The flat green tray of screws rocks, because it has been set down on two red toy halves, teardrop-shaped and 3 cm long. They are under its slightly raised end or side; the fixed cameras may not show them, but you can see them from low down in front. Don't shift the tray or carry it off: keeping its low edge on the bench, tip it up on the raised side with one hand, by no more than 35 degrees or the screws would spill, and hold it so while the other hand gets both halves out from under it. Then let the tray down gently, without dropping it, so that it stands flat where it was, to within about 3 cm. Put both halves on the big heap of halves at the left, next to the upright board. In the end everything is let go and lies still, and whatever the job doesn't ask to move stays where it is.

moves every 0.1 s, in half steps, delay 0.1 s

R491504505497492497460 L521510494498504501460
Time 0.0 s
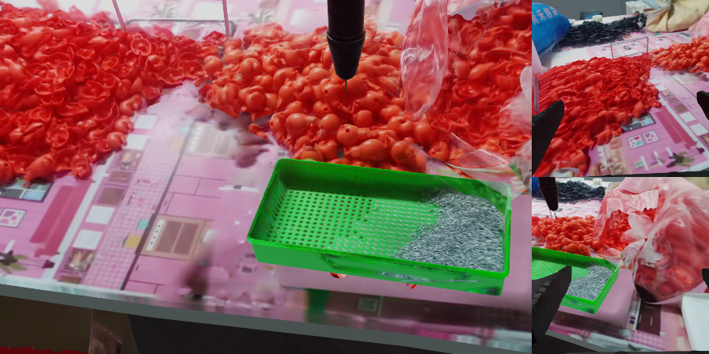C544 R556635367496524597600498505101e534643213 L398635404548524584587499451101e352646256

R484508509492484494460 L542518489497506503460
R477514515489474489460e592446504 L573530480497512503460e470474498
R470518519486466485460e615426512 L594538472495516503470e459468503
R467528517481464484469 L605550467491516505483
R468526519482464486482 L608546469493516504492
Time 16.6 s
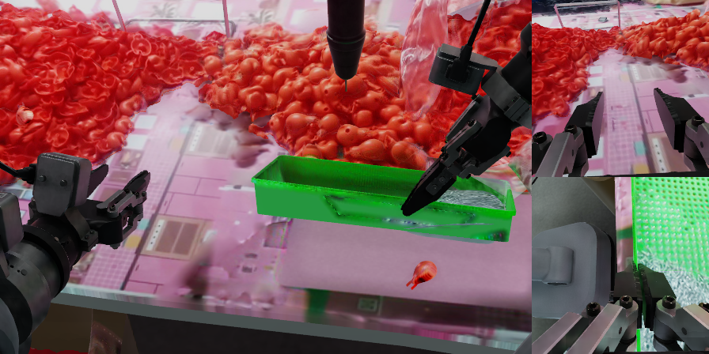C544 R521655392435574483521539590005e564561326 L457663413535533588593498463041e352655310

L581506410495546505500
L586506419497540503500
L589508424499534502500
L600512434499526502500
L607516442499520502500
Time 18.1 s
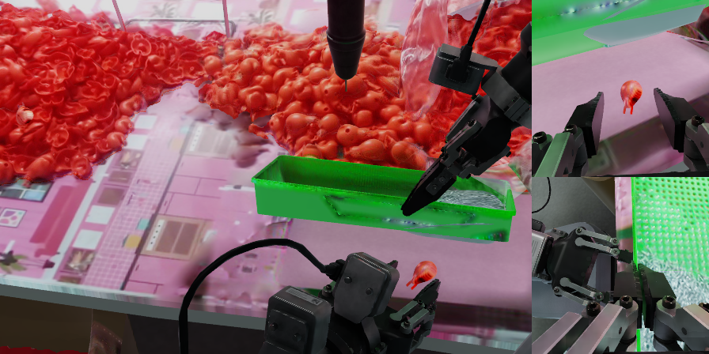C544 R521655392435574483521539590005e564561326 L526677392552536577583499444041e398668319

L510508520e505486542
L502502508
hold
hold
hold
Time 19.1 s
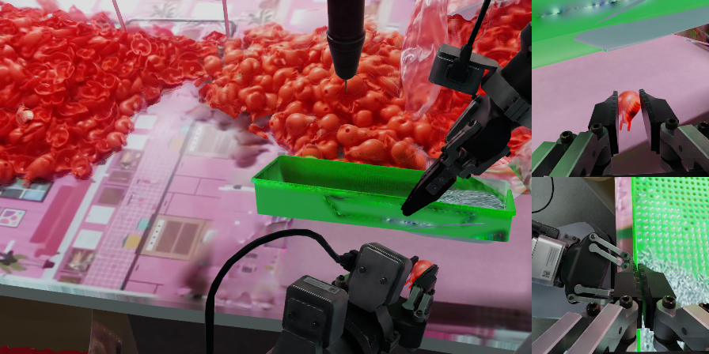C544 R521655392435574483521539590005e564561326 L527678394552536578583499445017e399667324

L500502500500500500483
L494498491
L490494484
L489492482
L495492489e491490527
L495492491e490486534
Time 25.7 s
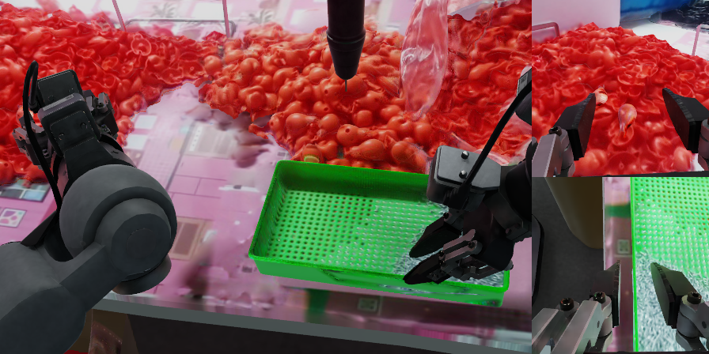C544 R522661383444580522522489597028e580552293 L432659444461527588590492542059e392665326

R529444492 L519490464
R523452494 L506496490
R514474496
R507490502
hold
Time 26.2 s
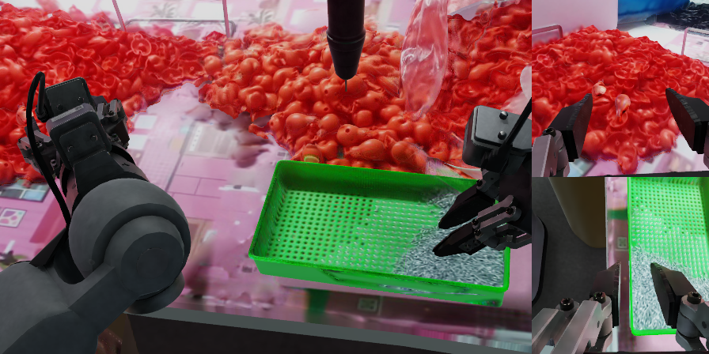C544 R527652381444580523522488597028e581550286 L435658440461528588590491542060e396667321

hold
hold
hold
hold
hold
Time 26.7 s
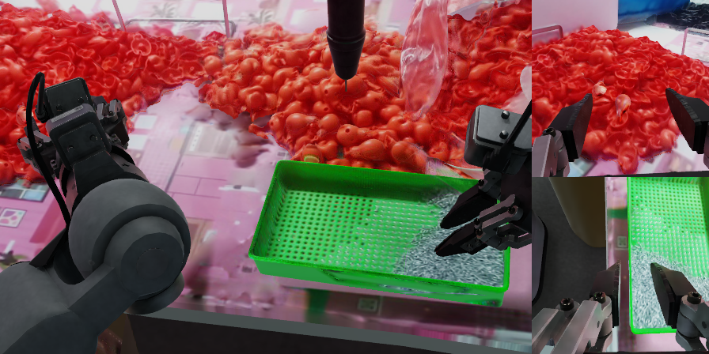C544 R527652381444580523523488597028e581550286 L435658440461528588590491542060e396667321

hold
hold
hold
hold
hold
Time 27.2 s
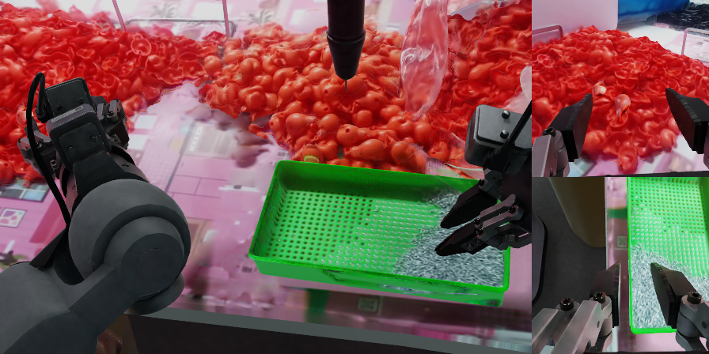C544 R527652381444580523523488597028e581550286 L435658440461528588590491542060e395667321

hold
hold
hold
hold
hold
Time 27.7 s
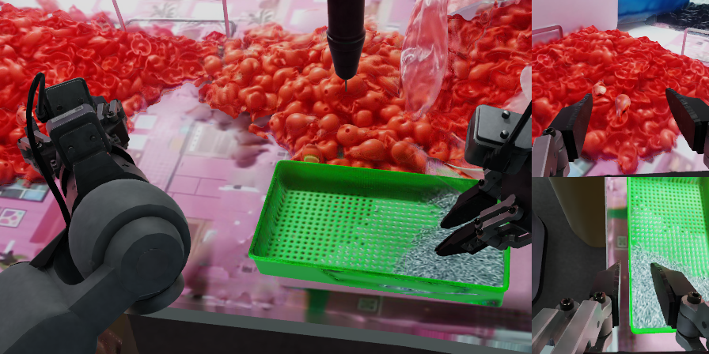C544 R527652381444580523523488597028e581550286 L435658440462528588590491542060e395667321

done
